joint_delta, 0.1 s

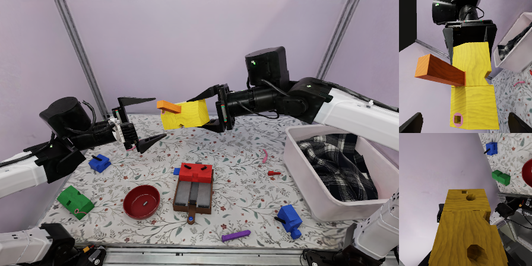R joints 52 92 95 -25 -28 103, 221 28 385, 14 94 -31, -42 -23 -88, 60. L joints -33 57 42 22 37 58, 219 128 369, 31 -94 10, -40 -23 -89, 94. Camera -172 9 649, 77 2 -64, 2 -100 -1

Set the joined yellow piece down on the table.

R501496501505501501459 L496511499502489494501
